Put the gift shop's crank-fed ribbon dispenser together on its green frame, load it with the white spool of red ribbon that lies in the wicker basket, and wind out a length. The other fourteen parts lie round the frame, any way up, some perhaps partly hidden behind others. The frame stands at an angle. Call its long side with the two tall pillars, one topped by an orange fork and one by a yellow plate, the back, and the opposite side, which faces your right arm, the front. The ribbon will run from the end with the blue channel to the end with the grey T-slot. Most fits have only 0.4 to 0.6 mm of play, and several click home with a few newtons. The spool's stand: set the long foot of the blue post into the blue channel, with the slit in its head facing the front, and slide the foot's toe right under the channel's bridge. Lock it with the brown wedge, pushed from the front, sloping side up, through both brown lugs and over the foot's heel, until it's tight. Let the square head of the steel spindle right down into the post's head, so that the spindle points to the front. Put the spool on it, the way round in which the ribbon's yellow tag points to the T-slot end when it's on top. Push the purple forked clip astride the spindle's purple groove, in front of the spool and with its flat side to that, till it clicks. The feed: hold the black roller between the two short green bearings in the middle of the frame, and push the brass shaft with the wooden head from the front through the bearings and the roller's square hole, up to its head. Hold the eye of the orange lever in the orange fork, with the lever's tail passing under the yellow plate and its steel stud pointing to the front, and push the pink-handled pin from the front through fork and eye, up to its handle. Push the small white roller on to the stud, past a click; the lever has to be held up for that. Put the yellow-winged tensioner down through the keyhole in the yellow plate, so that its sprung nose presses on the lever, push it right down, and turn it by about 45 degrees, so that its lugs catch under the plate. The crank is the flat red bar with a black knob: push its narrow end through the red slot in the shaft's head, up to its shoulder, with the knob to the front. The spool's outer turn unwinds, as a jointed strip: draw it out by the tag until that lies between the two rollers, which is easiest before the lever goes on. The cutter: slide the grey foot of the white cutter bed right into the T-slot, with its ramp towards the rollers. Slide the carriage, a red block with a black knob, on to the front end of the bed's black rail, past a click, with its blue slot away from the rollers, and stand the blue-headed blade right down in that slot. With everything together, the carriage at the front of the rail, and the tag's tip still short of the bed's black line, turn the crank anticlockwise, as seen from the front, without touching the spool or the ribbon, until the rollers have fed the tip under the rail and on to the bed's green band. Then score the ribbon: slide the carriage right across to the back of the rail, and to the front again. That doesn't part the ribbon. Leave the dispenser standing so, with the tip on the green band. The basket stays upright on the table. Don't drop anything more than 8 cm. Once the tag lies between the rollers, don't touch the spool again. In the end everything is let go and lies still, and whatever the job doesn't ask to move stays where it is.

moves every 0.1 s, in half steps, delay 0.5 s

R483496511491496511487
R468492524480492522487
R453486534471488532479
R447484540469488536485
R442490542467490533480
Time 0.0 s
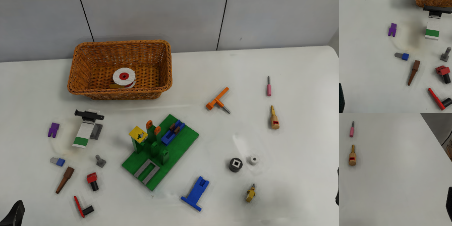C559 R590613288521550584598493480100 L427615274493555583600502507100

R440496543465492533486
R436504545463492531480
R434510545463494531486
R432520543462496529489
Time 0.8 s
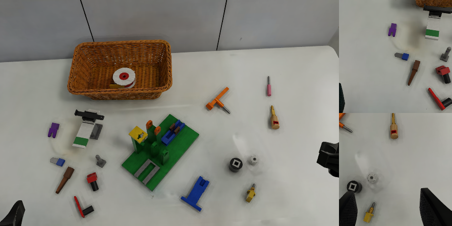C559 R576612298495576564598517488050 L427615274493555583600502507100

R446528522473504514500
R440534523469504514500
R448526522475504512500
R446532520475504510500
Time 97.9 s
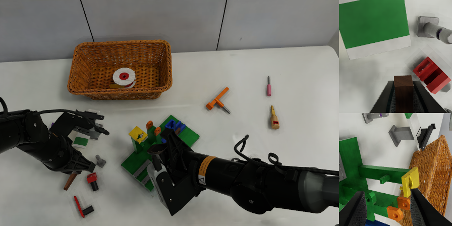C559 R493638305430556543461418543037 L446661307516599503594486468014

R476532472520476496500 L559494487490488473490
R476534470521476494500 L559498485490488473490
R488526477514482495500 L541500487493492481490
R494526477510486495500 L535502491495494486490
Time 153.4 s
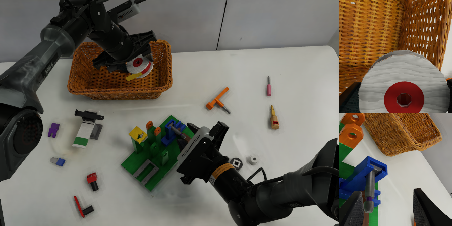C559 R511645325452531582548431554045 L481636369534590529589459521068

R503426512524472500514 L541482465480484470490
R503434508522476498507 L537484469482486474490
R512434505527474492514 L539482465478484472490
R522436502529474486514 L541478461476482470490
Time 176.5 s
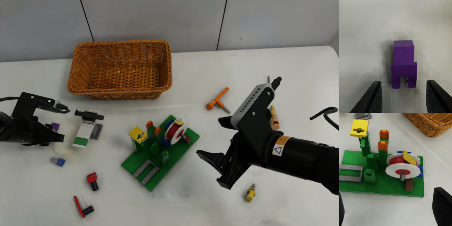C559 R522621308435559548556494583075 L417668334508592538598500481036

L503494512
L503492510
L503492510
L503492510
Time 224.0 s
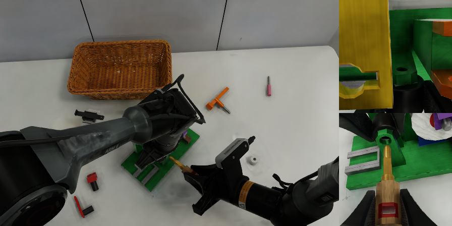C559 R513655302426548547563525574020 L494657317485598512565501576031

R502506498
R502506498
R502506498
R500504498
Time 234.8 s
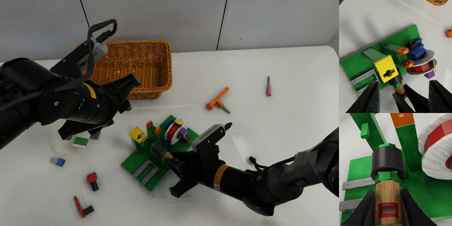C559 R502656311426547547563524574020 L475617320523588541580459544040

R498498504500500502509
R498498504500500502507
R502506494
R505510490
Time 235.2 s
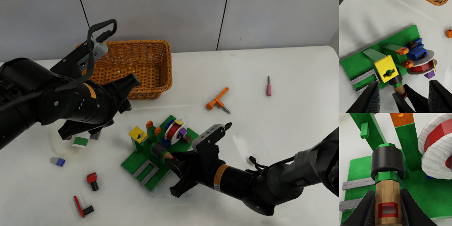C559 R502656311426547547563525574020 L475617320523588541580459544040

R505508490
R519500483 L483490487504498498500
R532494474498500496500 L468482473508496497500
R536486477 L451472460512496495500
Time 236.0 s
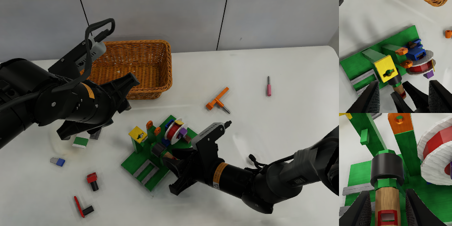C559 R502655312425546547563526574029 L474615319524587543579457544040

R532492503510498479500 L444482449512496497500
R536492507512498473500 L444482447512496497500
R537492511513496469500 L442482443512494497500
R537492515513498469500 L446486446508496497500
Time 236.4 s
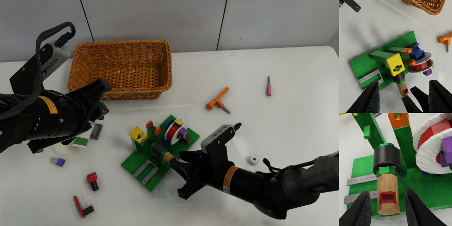C559 R506652309425546548563525574029 L465608313525582551575450543040

R543484517513496463500 L467498461
R549472520515496459500 L488508477
R559466515514494455500 L499514486
R566464505512492453500 L501518492494500504500
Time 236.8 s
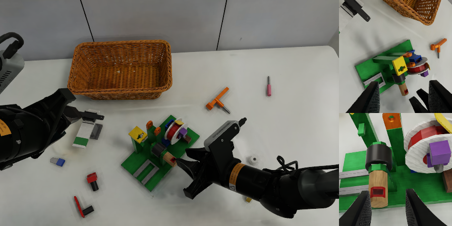C559 R511650310430551549563514576029 L456602306527574561571442539040

R573460490508488452500 L501516492494500504500
R576458478504484454500 L501516492494500502500
R575458464499482458500 L496512494
R572460454497478462500 L498508496
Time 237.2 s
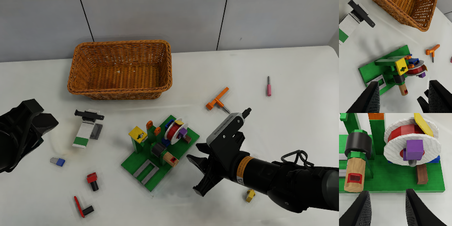C559 R517647312439561551561495579029 L450598301527570566569438537040

R554470458496482472500 L498504498
R544470457494478471500
R540466457492474471500
R518462473492466471500
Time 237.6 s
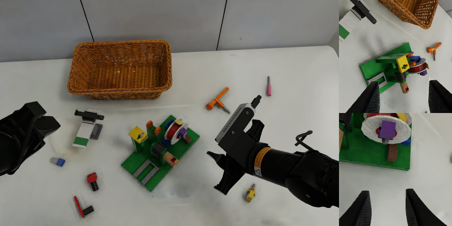C559 R529641311452572551551476582029 L451600300527571565569439538040

R497464488490460473500
R469470510490456479500
R452480524487456481500
R443490532485454485500
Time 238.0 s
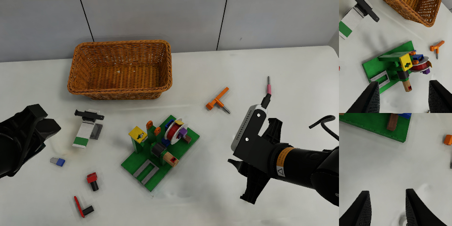C559 R538636305461580545537469588029 L451601300527572564570440539040

R441496535485454487500
R439498537487452491500
R439502539486452495500
R439508539486450499500
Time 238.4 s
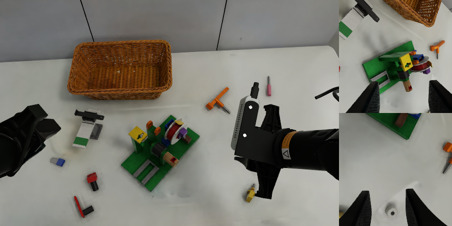C559 R537629306464587535512467594029 L451601300527572564570440539040

R439510539488450501500
R458506521490464501500
R463508517492468503500
R467508515492470505500
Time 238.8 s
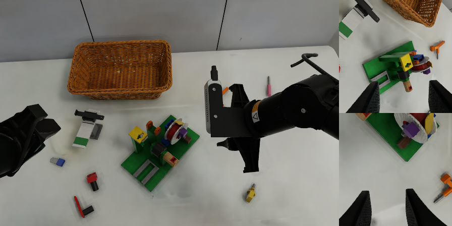C559 R528629314465591520486474595029 L450601300527572564570440539040

R464510519492468505500
R473504510492478505500
R478502504494482506500
R482502501494482506500
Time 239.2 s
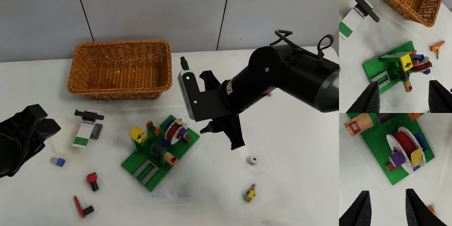C559 R519631322462592508464478591029 L450601300527572564570440539040

R482502503494482506500
R482502503494484506500
R484500501494486506500
R484500499494486506500
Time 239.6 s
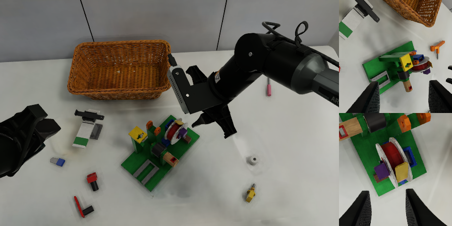C559 R515634327460592501453478585029 L450601300527572564570440539040

R484500499494486506500
R486500497494488506500
R491496493494492506500
R493494489494494504500
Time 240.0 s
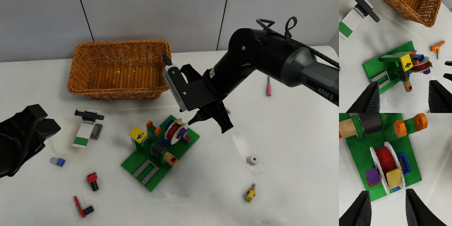C559 R512635329459591497447478582029 L450601300527572564570440539040

R495492490494496504500
R495492488494496504500
R495492488494496504500
R495492488494496504500
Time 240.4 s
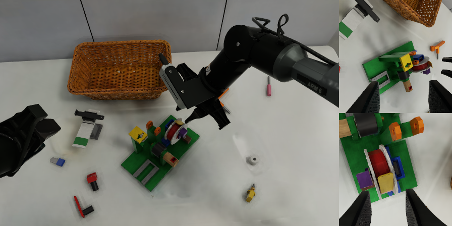C559 R511637331458591495443478579029 L450601300527572564570440539040

R497494490
R498496494
hold
hold
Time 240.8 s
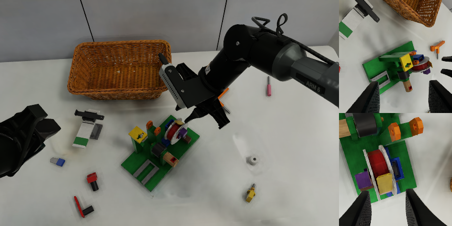C559 R510637331457590494442478578029 L450601300527572564570440539040

hold
hold
R492512499
R486522497498500502500
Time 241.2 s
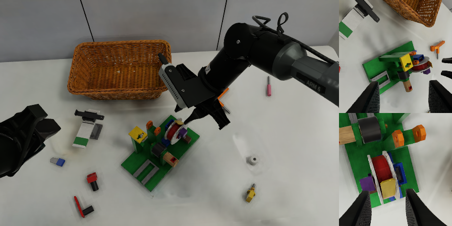C559 R510636330456590491441479578029 L450601300527572564570440539040

R484524497
R486526497
R488526497498500500500
R488526495
R490522495
R490520495
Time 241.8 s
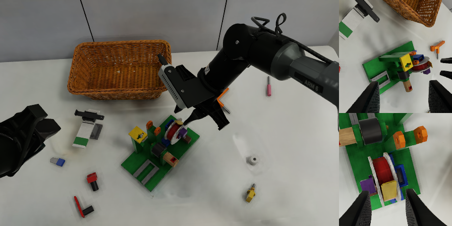C559 R509637329456589490441480578029 L450601300527572564570440539040

R490520495
R490524495
R492520495
R496516496
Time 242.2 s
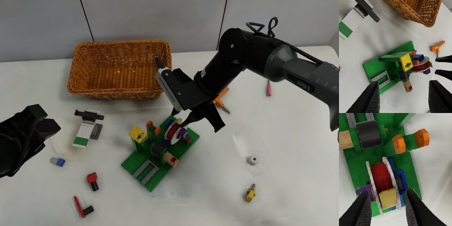C559 R508640329456589488441481579029 L450601300527572564570440539040

R498510496
R498508496
R498508496
R498508496
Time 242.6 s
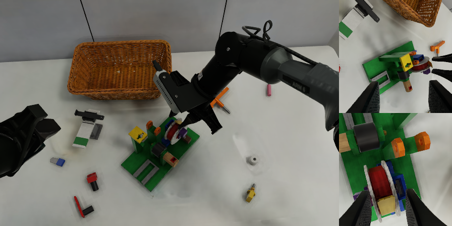C559 R506642329455589488441481578029 L450601300527572564570440539040

R498508496
R500504498
hold
hold
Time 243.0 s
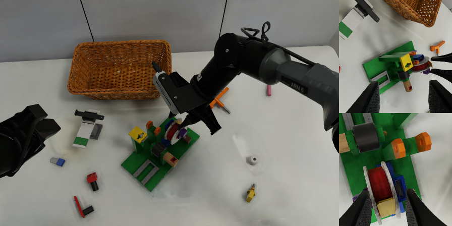C559 R506642329456589488441481578029 L450601300527572564570440539040

hold
R500500500500500502471
R500500500500500500471
R500500500500500500486
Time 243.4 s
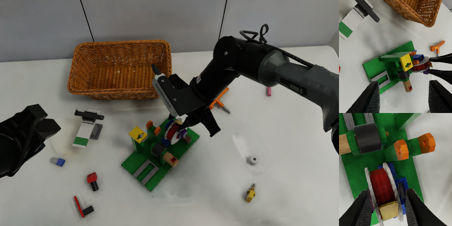C559 R506643329456589489441481579029 L450601300527572564570440539040

R500498500500500500487
R500498500500502500487
hold
hold
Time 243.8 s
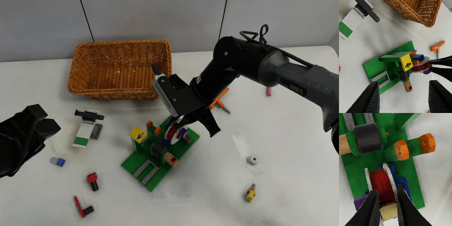C559 R506644328456589489441481578014 L450601300527572564570440539040

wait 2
R493496493509500487490
R485492487516500475490
R478492478526500470490
R476490474530500470490
R474496472530500474490
R476506470526500476490
R480514474526502476490
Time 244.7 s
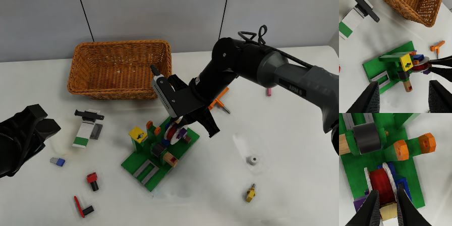C559 R505644328459591491441481579014 L450601300527572564570440539040

R482520476526502476490
R482524476526502476490
R482528476526500476490
R484532479528500474490
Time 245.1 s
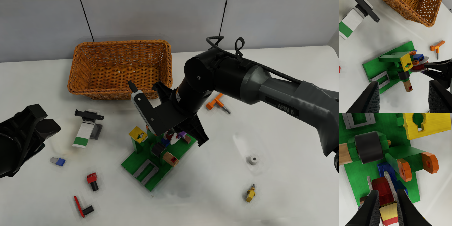C559 R501643324474596506437479575014 L450601300527572564570440539040

R487534483528502472490
R493528489520502480490
R491526489518502481490
R491524489516502481490
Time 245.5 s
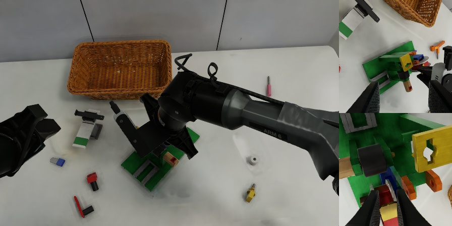C559 R497644320486597520435475572014 L450601300527572564570440539040

R491526489518502479490
R496520496511502485490
R498516500511502489490
R498512502511502489490
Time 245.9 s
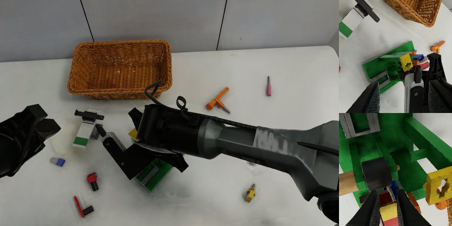C559 R495647317497594534432473568014 L450601300527572564570440539040

R498514500511502489490
R496514498511502487490
R496512498509502491490
R498508500507502493490
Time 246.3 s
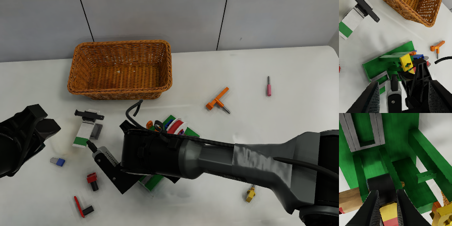C559 R492650314502591541429473565014 L450601300527572564570440539040

R502504504504502494490
R504502506
R503502508
R503502508
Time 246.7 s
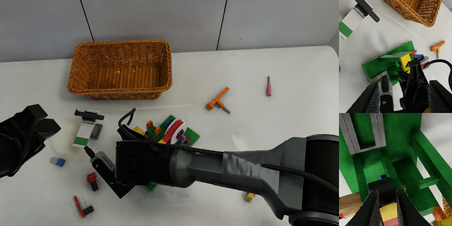C559 R492651313506589545429473564014 L450601300527572564570440539040

R504500506
R504500504
R502500504
R502498502
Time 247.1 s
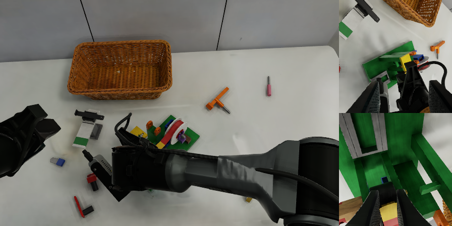C559 R491652312507588546428473564014 L450601300527572564570440539040

hold
hold
R500498500500500500514
R500500500500500500509
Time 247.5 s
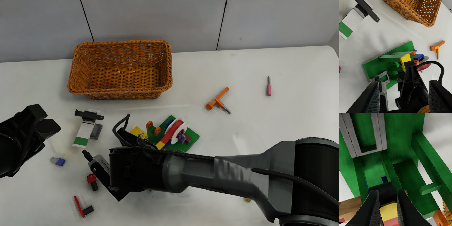C559 R491652313509588547428473564014 L450601300527572564570440539040

R500500500500500500506
hold
hold
hold
hold
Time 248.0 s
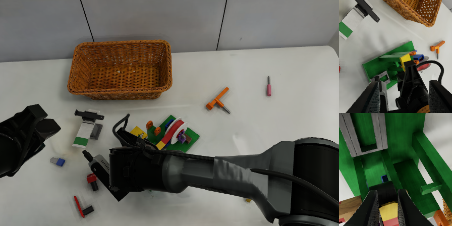C559 R492652313510588547428474564020 L450601300527572564570440539040

R497480492
R495462482
R518444503501510514500
R538432525502518526500
R555434539501524534500
R565446545501528536500
R548464532500522530500
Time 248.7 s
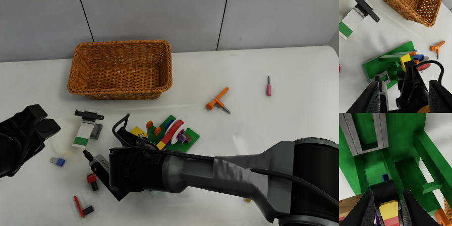C559 R492652313511588547428474565023 L450601300527572564570440539040

R548468528501520532500
R554468528503520534500
R544472522502518530500
R550470522503520532500
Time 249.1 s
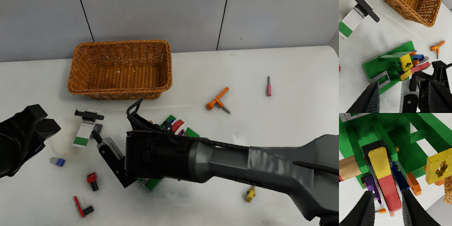C559 R499642317506587548438465570023 L450601300527572564570440539040

R557470521505522535500
R545476514504518530500
R551474512505520533500
R559472513507520535500
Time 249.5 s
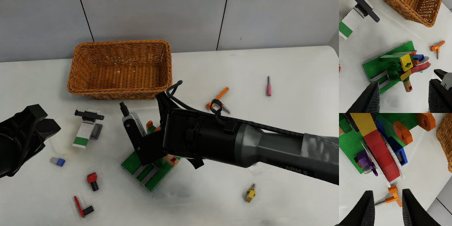C559 R508636323498587550453455576023 L450601300527572564570440539040

R545478510506516529500
R547478510508518531500
R553476512509522535500
R556476527513526541500
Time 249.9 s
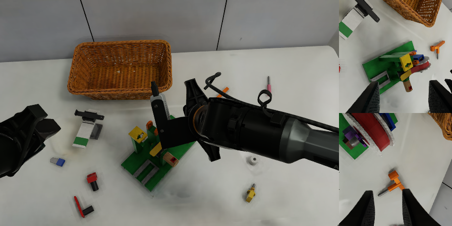C559 R517632326491585553470447580023 L450601300527572564570440539040

R551478540517528541500
R535484559517528541500
R526486572519526542500
R512488553514516531500
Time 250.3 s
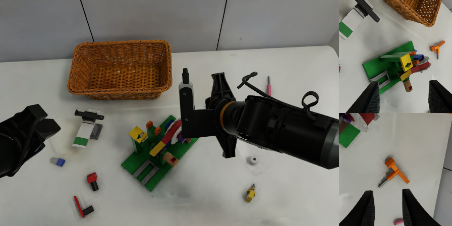C559 R527629328485581557487441580023 L450601300527572564570440539040

R502504554508510529500
R499520564504508528500
R499524568502510530500
R499532568495508536500
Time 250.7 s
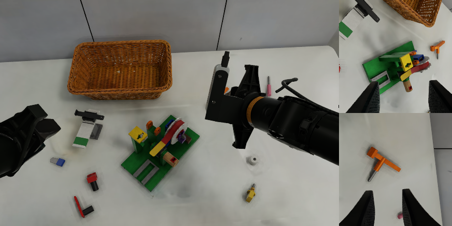C559 R536627336481572566514435575023 L450601300527572564570440539040

R497536568493506540500
R496528556493504534500
R498536546487502535500
R501544540481500539500
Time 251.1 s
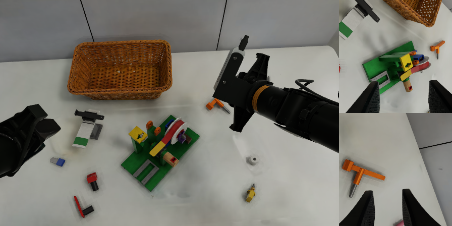C559 R538628346477566572531435570023 L450601300527572564570440539040

R506556529473500542500
R507562517469500542500
R508560505467502539500
R508556497467502537500
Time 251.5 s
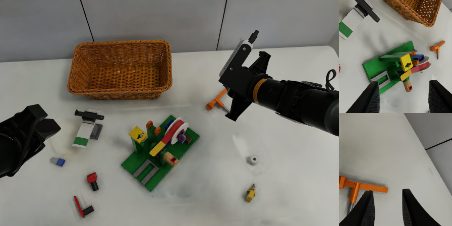C559 R540636356470564570546445570023 L450601300527572564570440539040

R502534494478500526500
R503528490478500524500
R503524490478498522500
R505524488478500522500
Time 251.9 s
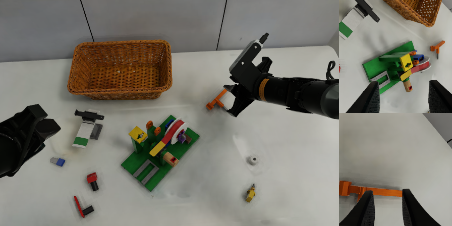C559 R542646360458567561557467575023 L450601300527572564570440539040

R503516490485500517500
R501512490487500513500
R499508492489500513500
R499508492489500513500
